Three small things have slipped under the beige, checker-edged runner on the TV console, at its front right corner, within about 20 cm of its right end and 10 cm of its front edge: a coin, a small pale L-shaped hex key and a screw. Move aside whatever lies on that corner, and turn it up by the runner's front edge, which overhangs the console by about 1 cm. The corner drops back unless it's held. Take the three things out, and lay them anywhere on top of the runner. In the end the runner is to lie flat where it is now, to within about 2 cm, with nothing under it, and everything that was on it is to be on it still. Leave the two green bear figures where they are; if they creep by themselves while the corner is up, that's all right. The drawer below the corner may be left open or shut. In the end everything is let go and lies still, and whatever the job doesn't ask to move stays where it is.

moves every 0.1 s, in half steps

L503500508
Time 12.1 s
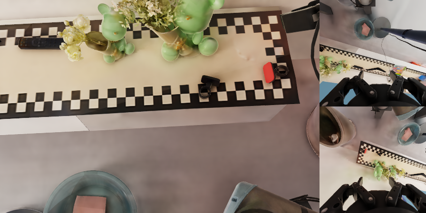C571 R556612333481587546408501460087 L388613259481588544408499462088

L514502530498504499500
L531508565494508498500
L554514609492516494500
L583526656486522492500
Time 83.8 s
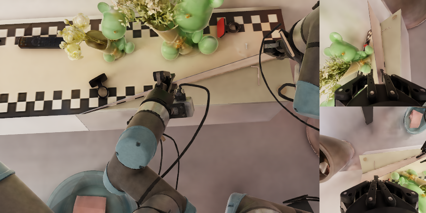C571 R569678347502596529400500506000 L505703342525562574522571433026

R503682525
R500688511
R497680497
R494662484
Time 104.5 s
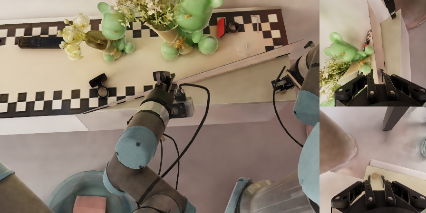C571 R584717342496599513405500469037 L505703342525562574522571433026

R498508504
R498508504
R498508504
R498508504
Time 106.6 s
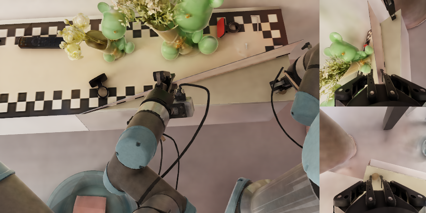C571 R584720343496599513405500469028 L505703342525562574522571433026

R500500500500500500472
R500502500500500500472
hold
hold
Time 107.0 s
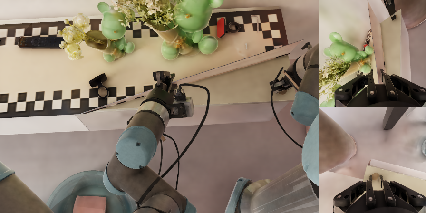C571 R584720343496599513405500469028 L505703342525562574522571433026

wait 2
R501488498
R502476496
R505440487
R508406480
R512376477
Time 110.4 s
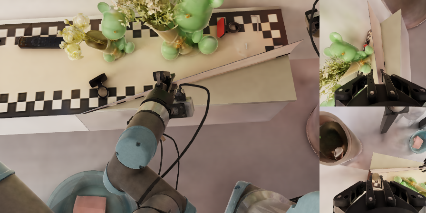C571 R588667360497599512403500476028 L505703342525562574522571433026

R507642650496526500490
R497670654496530500490
R487694652496530500490
R476720652496532500490
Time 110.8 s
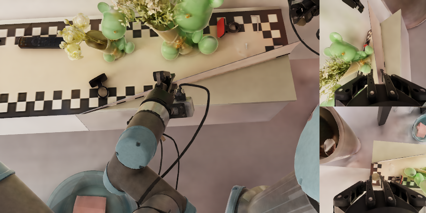C571 R588683377498599511401499486028 L505703342525562574522571433026

R478680616496526498490
R473680601496524498490
R471664581496522498490
R475636561498518499490
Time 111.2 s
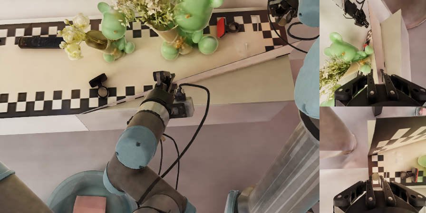C571 R585708392500600509400500499028 L505703342525562574522571433026

R481598542498512499490
R487562525498508499490
R495534513
R497518507
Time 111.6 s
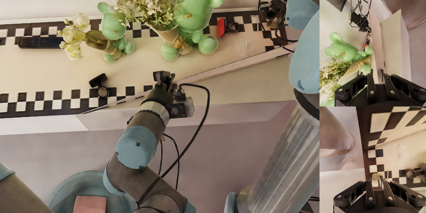C571 R583717396500600509400500503028 L505703342525562574522571433026

R498510504
R499506502
hold
hold
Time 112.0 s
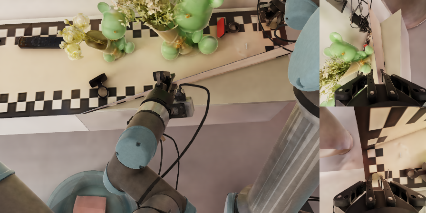C571 R583718397500600508400500503028 L505703342525562574522571433026

hold
hold
hold
R500498500502500501514 L500502494
R500496500502500501513 L503502488
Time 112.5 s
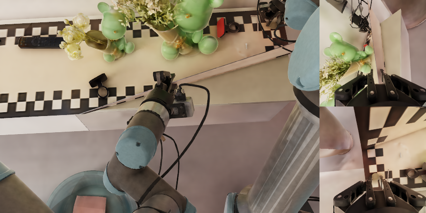C571 R583718397500600509400500503028 L505703342525562574522571433026

R500496500502500501513 L507504477
R501496498500500500513 L511506468
R501496498500500500513 L510504470
R500496500 L512508466
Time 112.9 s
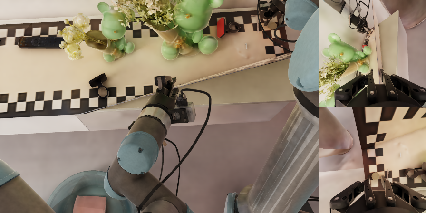C571 R583718397500600509400500503041 L506704339525563574522571433026

L512510466
L510510472
R500490500 L510514470
R500480500 L510520470
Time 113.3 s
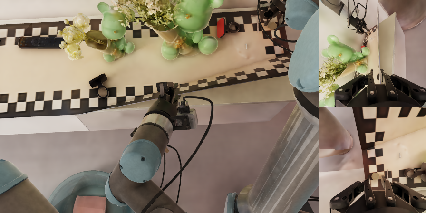C571 R583718396500600509400500503041 L507705336525562574522571433026

R502478501 L509520473
R501472503 L507526473
R501468503 L507530473
R501472503 L507526477
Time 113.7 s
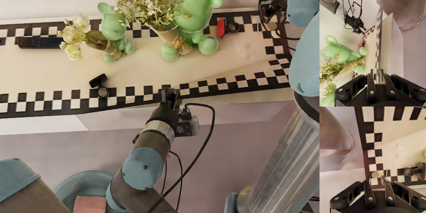C571 R583715396500600509400500503041 L508708332525562574522571433026

R501468503 L507530477
R502464501 L507532479
R500460500 L507536479
R500458500 L506540481
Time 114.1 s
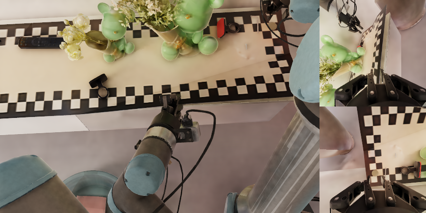C571 R583710396500600509400500503041 L509712330525562574522571433026

R499456502 L506542481
R501454503 L506542481
R501456503 L509530473
R501460503 L510518465
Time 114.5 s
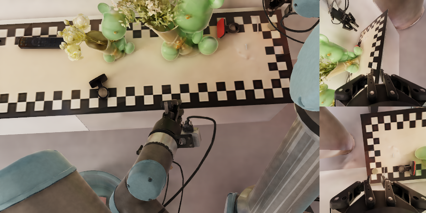C571 R583705396500600509400500503041 L510716327525562574522571433026

R499464502 L511506463
R500442494500500500515 L515478452500500500507
R501416487500500500515 L517452444500500500507
R501394481500500500531 L523412434501500498534
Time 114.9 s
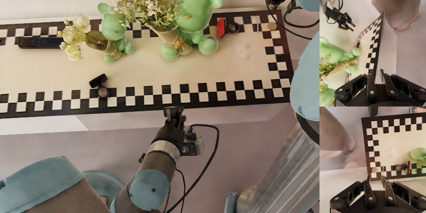C571 R583699396500600508400500503045 L511714322525562574522571433028

R503376477500500500531 L524384426500500500534
R502368475500500500539 L527362420500500500540
R502364475500500500531 L526350416500500500540
R501396481500500500523 L519382434500500500540
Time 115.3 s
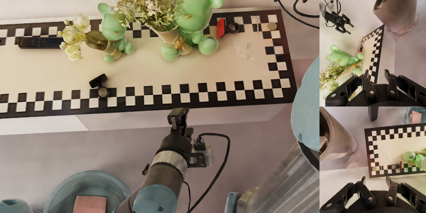C571 R583685393500600508400500503072 L514701314525562574522571433057

R501428487500500500516 L513420453500500500530
R500460494500500500507 L505454472500500500522
R501480498 L502478486500500500516
R500490500 L500490494500500500510
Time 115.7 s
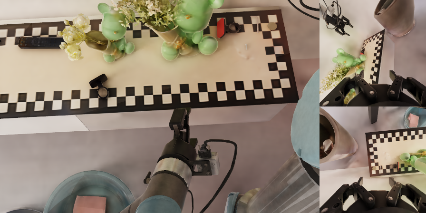C571 R583677392500600508400500503087 L516692309525562574522571433086

R500496500 L499496497
L501498498
hold
hold
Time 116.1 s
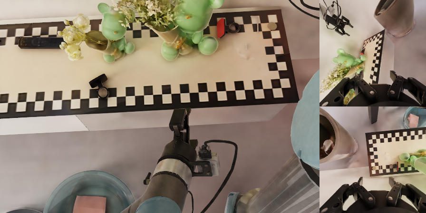C571 R583676392500600508400500503087 L516691308525562574522571433088

hold
hold
hold
hold
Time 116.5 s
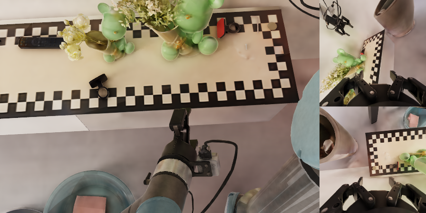C571 R583676392500600508400500503087 L516691308525562574522571433088

hold
hold
hold
hold
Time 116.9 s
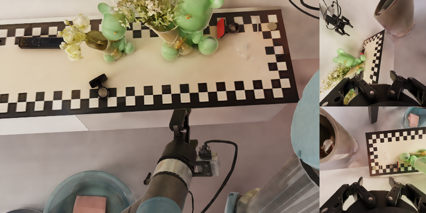C571 R583676392500600509400500503087 L516691308525562574522571433088

hold
hold
hold
hold
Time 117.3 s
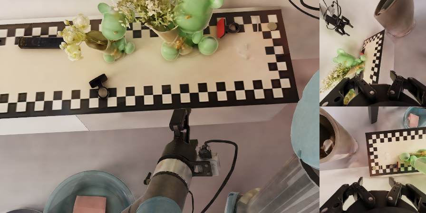C571 R583676392500600508400500503087 L516691308525562574522571433088

done
